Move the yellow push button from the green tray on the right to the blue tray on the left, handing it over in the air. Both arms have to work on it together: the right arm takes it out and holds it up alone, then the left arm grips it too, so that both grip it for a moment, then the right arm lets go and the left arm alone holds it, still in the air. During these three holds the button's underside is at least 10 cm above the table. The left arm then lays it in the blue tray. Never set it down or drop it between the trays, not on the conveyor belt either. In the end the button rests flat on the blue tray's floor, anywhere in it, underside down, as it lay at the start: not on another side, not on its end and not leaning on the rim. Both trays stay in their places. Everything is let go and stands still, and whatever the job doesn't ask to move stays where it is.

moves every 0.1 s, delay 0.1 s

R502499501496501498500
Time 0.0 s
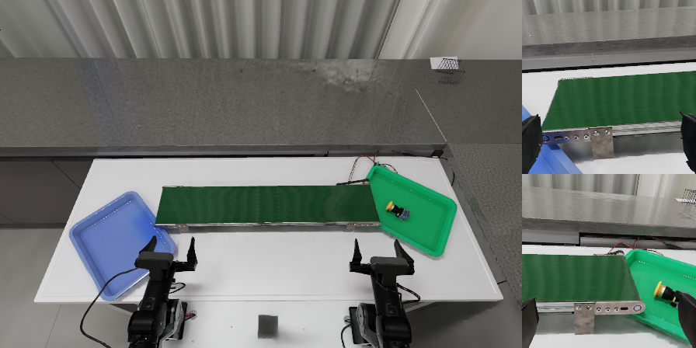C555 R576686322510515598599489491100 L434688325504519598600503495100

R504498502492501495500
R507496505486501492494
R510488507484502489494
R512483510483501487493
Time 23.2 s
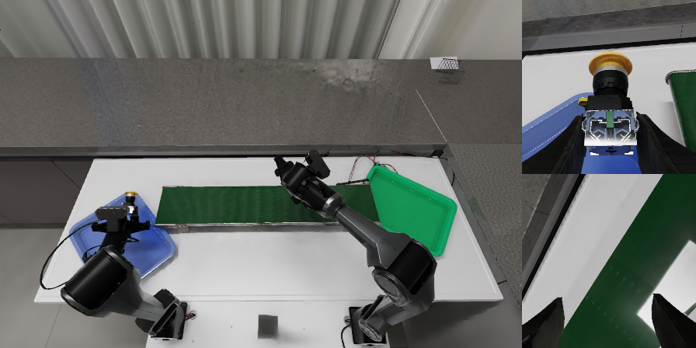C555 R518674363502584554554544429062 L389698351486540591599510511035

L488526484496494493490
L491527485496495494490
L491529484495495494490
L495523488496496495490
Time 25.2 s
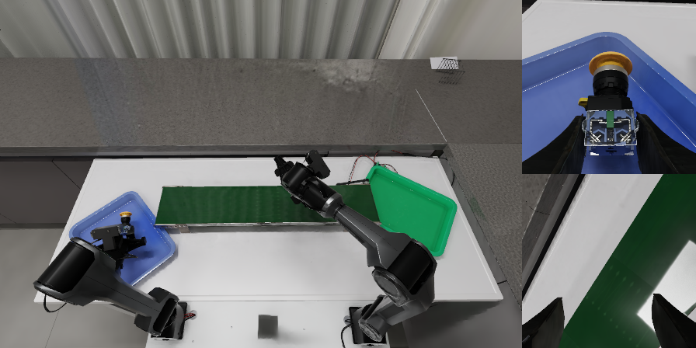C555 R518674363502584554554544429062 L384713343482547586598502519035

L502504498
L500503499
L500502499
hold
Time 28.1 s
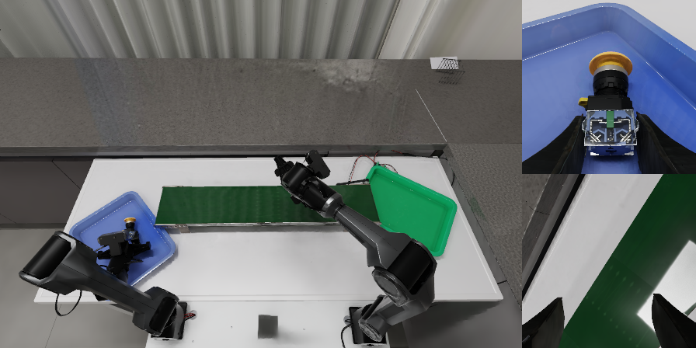C555 R518674363502584554554544429062 L384723342480547586598501521035

hold
hold
L502501500
L502501500
L502501500500501500525
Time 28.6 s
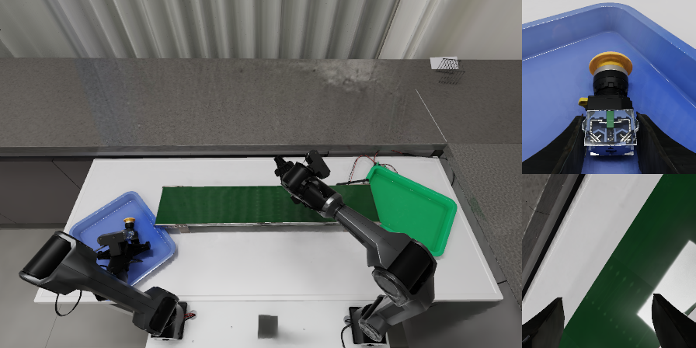C555 R518674363502584554554544429062 L384723342480547586598502522035

L502501500500501500525
L501501500500501500521
hold
hold
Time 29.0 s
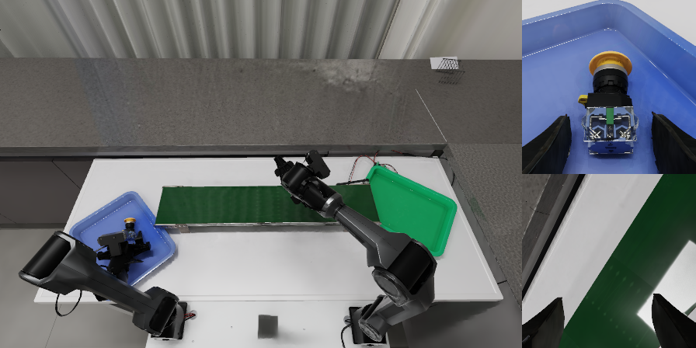C555 R518674363502584554554544429062 L384723342480547586598501522058

hold
L501499501
L501492499
L501485498
L502476494
L504471491
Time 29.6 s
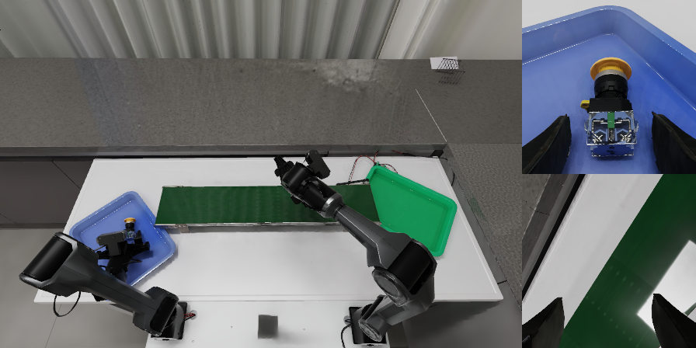C555 R518674363502584554554544429062 L384721342480547586598502521058

L505469488
L505470487
L505471485
L504472484499498498500
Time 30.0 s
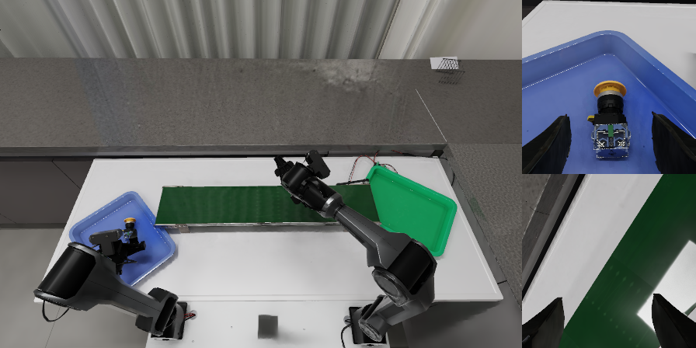C555 R518674363502584554554544429062 L385709338481546587598504519058

L502482489499498497500
L500492494499498497500
L496499497500497498500
L493499499500496499500
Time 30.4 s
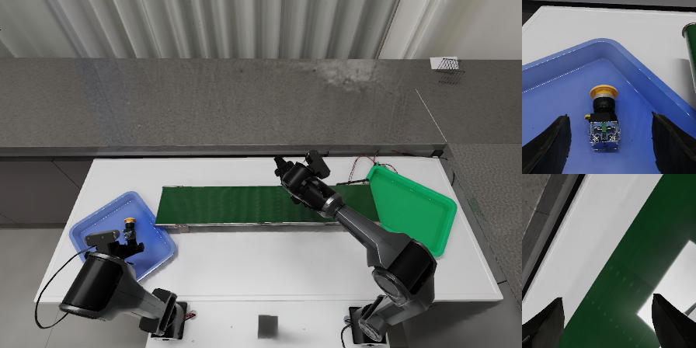C555 R518674363502584554554544429062 L387704335483547587598502518058

L492499499501496499500
L492499499501496499500
L493499499501496500500
L494499500500497500500
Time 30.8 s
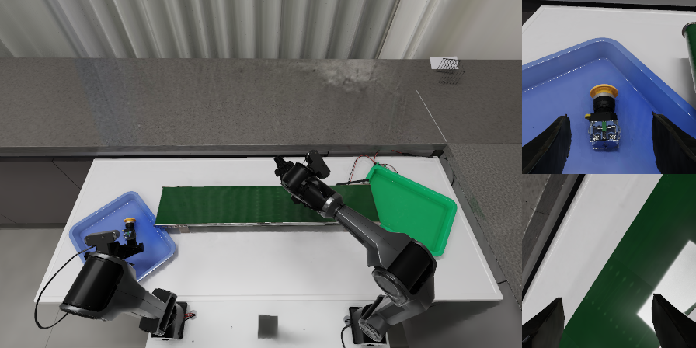C555 R518674363502584554554544429062 L387704335483547586598502519058

L496500500
L498500500
hold
hold
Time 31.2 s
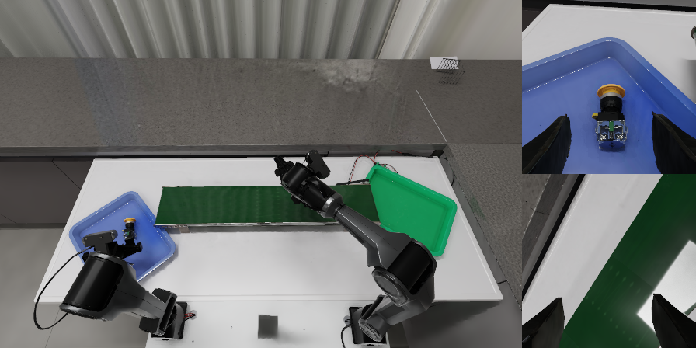C555 R518674363502584554554544429062 L385704334480547586598502521058

hold
hold
hold
hold
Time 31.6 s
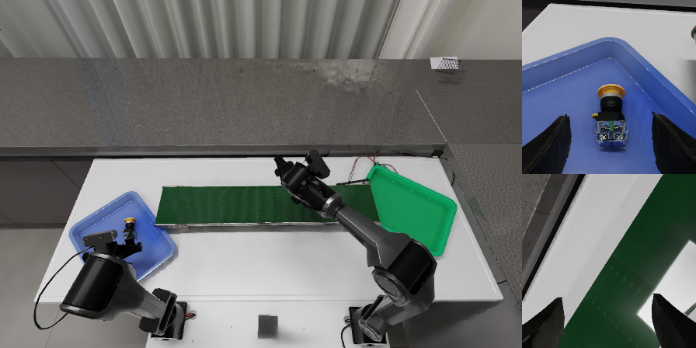C555 R518674363502584554554544429062 L386704335480548586598502521058

hold
hold
hold
hold
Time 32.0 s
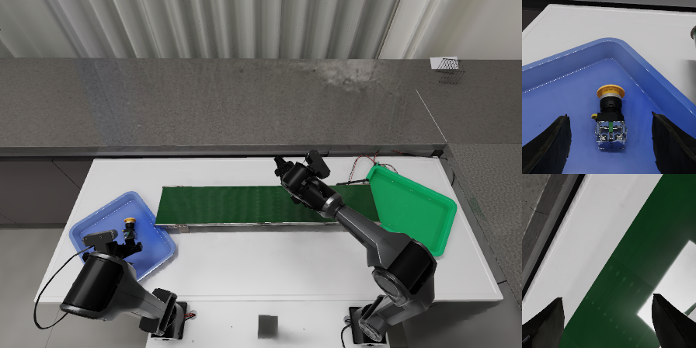C555 R518674363502584554554544429062 L386704335480547586598502521058

hold
hold
hold
hold
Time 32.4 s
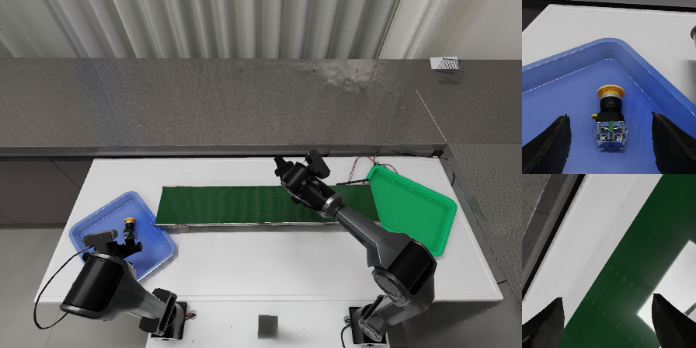C555 R518674363502584554554544429062 L386704335480547586598502521058

done
